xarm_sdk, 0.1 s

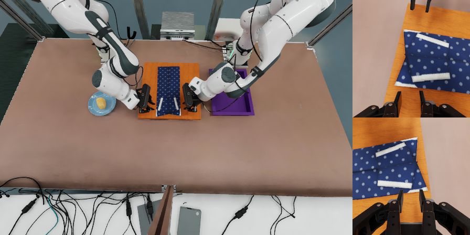R 509 -123 159, -3 50 -87, 99 -10 -9, 32. L 500 79 156, 0 -46 -89, -98 -17 8, 32. Camera 838 29 932, -32 -1 -95, -2 100 0
right.set_servo_cartesian([508.5, -122.7, 158.9, -173.9, -29.3, 81.1])
right.set_gripper_position(307)
left.set_servo_cartesian([499.6, 78.9, 156.1, 174.6, -26.7, -77.9])
left.set_gripper_position(309)

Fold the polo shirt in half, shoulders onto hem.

right.set_servo_cartesian([523.6, -120.6, 151.5, -179.5, -30.6, 94.1])
right.set_gripper_position(305)
left.set_servo_cartesian([518.9, 73.0, 151.9, 179.7, -30.7, -90.4])
